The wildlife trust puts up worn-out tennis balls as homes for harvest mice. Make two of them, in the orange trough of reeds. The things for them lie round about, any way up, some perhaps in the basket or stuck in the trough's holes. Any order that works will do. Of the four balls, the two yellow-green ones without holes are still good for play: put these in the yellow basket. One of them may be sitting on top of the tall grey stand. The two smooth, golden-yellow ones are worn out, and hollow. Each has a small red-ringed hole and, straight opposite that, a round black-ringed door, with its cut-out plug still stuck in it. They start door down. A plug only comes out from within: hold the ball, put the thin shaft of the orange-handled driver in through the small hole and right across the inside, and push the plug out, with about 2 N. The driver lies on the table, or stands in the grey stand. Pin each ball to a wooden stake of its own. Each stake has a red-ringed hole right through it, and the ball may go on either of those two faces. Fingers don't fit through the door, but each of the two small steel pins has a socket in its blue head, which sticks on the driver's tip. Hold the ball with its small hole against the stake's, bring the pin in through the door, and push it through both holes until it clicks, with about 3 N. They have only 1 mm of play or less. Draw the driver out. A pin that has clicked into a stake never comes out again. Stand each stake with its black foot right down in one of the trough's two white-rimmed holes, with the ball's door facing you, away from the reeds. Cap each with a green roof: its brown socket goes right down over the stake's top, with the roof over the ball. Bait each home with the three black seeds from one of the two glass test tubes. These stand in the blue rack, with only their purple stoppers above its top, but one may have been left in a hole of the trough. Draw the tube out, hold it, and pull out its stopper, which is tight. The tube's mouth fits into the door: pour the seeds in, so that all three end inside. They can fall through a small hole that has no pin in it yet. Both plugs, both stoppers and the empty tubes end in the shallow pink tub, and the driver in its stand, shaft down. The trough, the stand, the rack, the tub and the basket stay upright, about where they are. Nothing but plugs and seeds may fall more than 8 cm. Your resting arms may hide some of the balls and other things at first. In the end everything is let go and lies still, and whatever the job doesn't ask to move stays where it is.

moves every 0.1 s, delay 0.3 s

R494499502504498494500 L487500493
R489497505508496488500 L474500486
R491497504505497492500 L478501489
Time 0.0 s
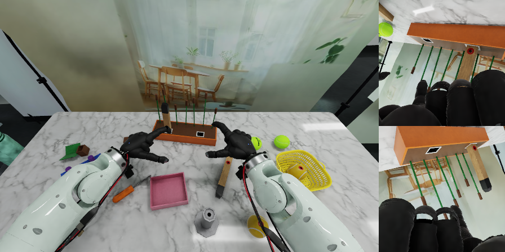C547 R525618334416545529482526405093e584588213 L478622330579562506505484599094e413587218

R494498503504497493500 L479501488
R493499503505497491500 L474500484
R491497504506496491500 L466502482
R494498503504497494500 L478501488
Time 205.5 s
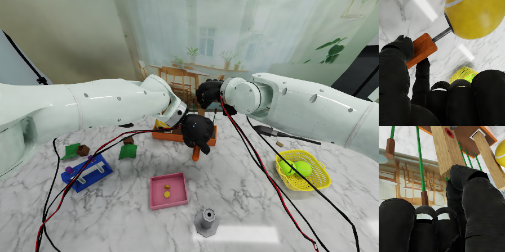C547 R511599364436576496507501400000e586541267 L509616328495600504599506490018e437536276

R501507497 L500500504
R501507497 L500501504500499501490
R501507497 L501501503
R501507497 L502499502499500499490
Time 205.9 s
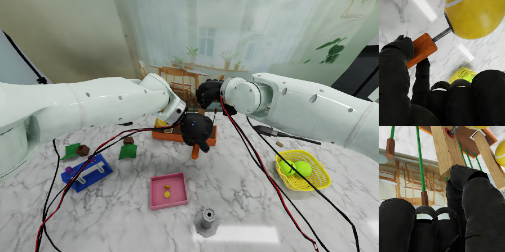C547 R511599364436576496507501400000e586541267 L509616330495600504599506490018e438536276

R501507497
R501507497
R501507497
R501507497
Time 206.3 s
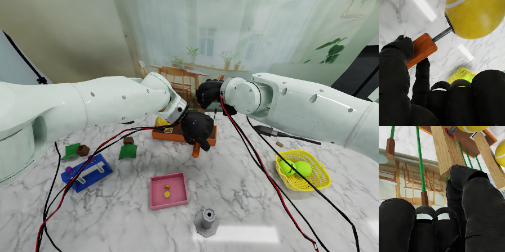C547 R511599364436576496507501400000e586541267 L510615331495600504599505490018e440536276

R501507497
R501507497
R501507497
R501507497
R501507497 L500501502
R501507497 L499501504501500501490
R501507497 L499501504
R501507497 L500500503
R501507497 L500500504
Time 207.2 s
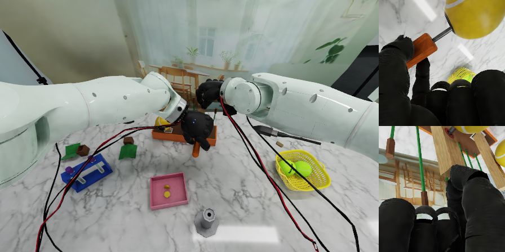C547 R511599364436576496507501400000e586541267 L510615331495600504599505490018e441537276

R501507497 L500500504
R501507497 L500500504
R501507497 L500500504
R501507497 L500500504
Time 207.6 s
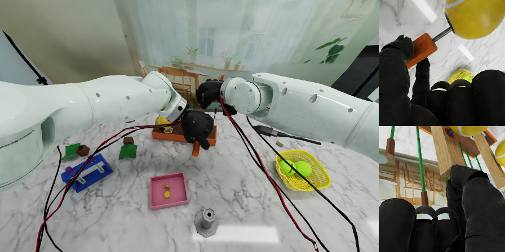C547 R511599364436576496507501400000e586541267 L510616332494600504599506490018e442537276

R501507497 L500500504
R501507497 L500500504
R501507497 L500500504
R501507497 L501500504
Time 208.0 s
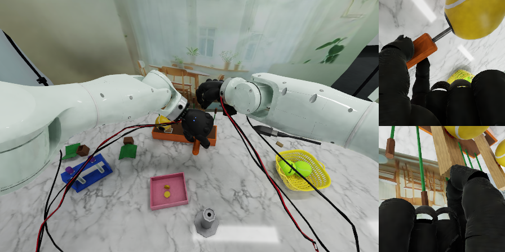C547 R511599364436576497507501400000e586541267 L510616334494600504599506490018e445537276

R501507496 L501499503500500500490e509498500
R500507496 L500499503
R500507496 L498500503
R501507496 L499500502
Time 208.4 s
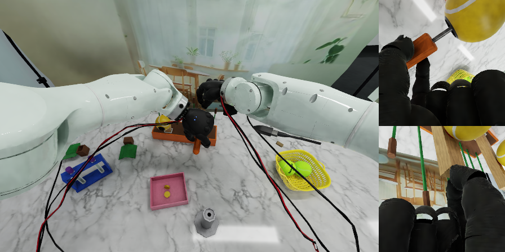C547 R512599365436577497507501400000e586541267 L510616334495600503599505490018e447538276

R500507496 L499499502
R500507496 L499499502
R501507496 L499499502
R501507496 L499499502
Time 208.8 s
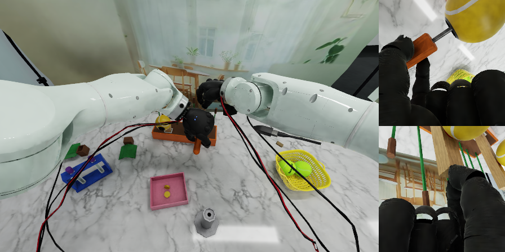C547 R512599365436577497507501400000e586541267 L511616334494600503599506490018e448538276

R500507496 L499499502
R500507496
R501507496
R501507496
R500507496
R500507496 L499499495500500499490
R501507496 L498499488499501499490
R501507496 L498498481498502499490
R501507497 L501499476497503499490
R502507497 L500499473498502499490
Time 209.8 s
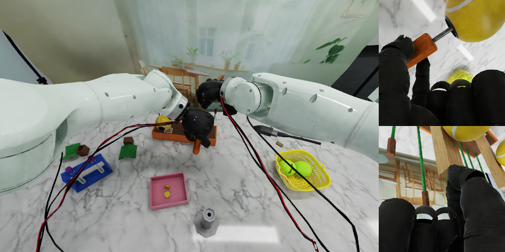C547 R511599364436576497507501400000e586541267 L510616334495600504599505490018e446537276

R502507497 L499500474
R502507497 L499500477
R501504497 L499500481500500500490
R500501497499499500500 L499501484
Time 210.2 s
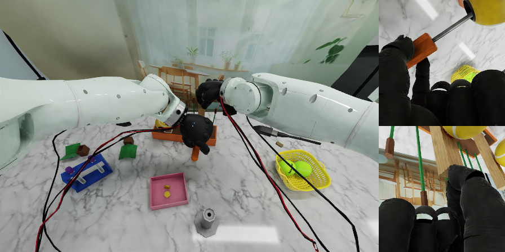C547 R511599364436576497507501400000e586541267 L509615326495600503599505489018e436533276

R500499497 L499501486500500500490
R501497498 L501501491
R501494499 L502500494
R502492501 L502500496
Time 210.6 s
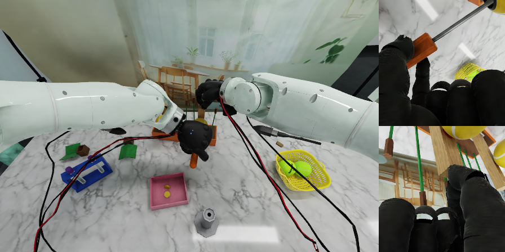C547 R511599364436576496508501400000e587541267 L508615320495600504599505490018e429531275

R502491501500501500500 L501500496
R501491501 L501501496
R500494501 L501501497e503496501
R501497501 L501501498e503496501
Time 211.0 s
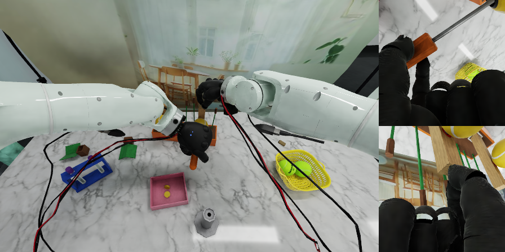C547 R512597363436577495508500400000e587540267 L507615319495600504599505490018e427531275

R501498501
hold
hold
hold
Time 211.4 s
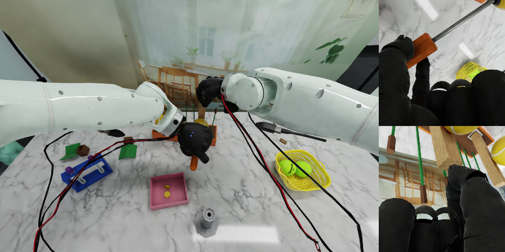C547 R512596363436577495508500400000e588540267 L508615319495600504599505490018e428530275

hold
hold
hold
hold
